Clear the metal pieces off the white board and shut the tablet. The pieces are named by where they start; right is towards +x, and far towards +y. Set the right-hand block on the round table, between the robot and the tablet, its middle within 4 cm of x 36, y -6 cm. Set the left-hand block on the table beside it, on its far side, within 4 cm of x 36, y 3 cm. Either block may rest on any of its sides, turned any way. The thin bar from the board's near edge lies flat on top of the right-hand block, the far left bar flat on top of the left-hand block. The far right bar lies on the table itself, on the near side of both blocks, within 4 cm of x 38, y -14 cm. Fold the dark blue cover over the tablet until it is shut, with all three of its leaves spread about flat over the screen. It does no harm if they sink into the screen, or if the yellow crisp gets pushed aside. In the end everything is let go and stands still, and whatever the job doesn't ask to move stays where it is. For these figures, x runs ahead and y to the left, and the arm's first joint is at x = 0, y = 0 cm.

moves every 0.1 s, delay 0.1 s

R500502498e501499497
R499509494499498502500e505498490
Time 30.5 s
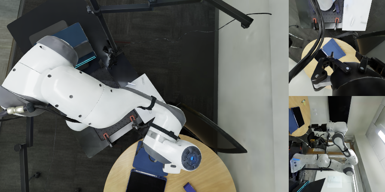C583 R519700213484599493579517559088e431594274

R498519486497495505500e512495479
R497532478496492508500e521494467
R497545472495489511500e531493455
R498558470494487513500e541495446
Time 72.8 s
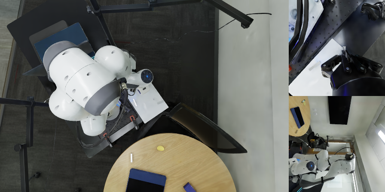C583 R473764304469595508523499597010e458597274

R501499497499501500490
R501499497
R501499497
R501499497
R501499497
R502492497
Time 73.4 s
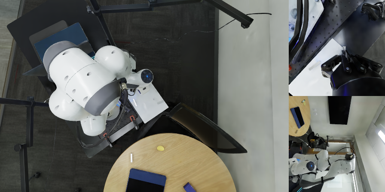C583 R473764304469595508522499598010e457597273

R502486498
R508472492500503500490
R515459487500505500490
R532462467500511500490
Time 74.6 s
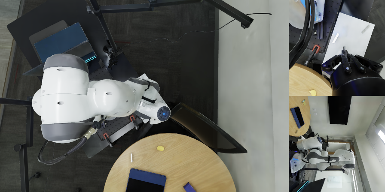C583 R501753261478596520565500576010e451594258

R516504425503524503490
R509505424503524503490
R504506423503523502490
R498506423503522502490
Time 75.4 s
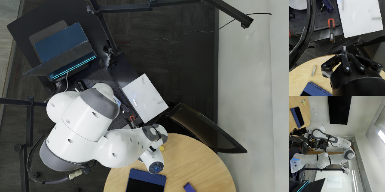C583 R501756213490596528594500535010e459597240

R480512428503516501490
R485523445503512500490
R491533461503508500490
R501535482503504500490
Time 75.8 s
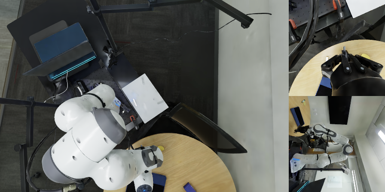C583 R493760191494596529598501517010e462601230

R509534494503501499490
R513526500
R515519502501499497490
R516512503501499497490
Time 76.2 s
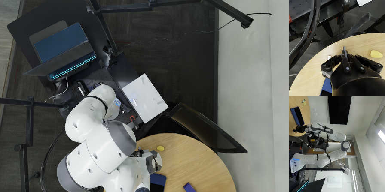C583 R490770187492595531599503515010e468607222

R515509503501499496490
R515505503501500496490
R514503503501500496490
R514501503500500496490
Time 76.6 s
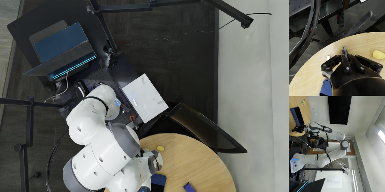C583 R490772187492595531599503514010e470609220

R514500504500499496490
R514500504500499496490
R513500505501499496490
R513500505501499496490
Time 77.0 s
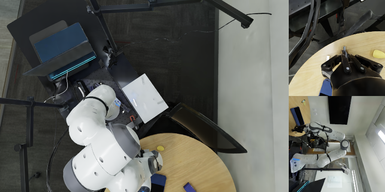C583 R491772187492595531599503515010e470609220

R513500505501499496490
R513500505501500496490
R513500505501500497490
R511500504
R509499503
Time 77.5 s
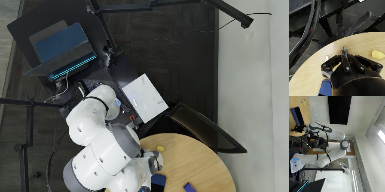C583 R492772187494595531599502515010e470609220

R508500502
R508500503
R508500503
R508500503
R508500503
R508499503
R507499502
R505500501
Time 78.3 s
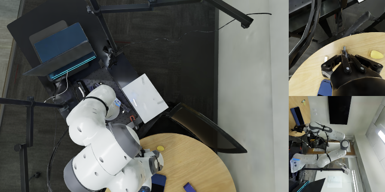C583 R493772188494595531599501515010e470609220

R503500501
R503500501
R503500501
R503500501
R502500501
R502500501500499499523
R502500501500499499523
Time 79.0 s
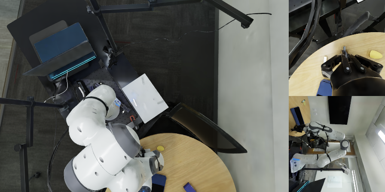C583 R493772188495595531599501515010e470609220

R502500501500500499523
R502500501500500499514
R501500500500500499505
hold
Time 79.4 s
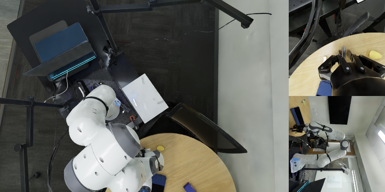C583 R494772188495595532599500515033e470609220

hold
hold
hold
hold
hold
